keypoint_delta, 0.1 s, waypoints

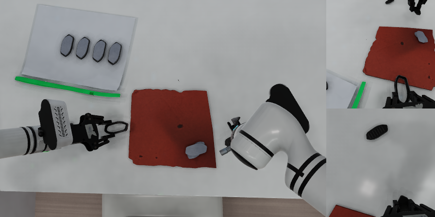R 72 790 -1, 0 100 0, 47 0 -88, 21. L -258 789 20, 54 83 13, 25 -1 -97, 30. Camera 843, -14 99 9, 99 14 0

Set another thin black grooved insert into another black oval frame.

R459496526501501497496501506 L552509497497499515500499493
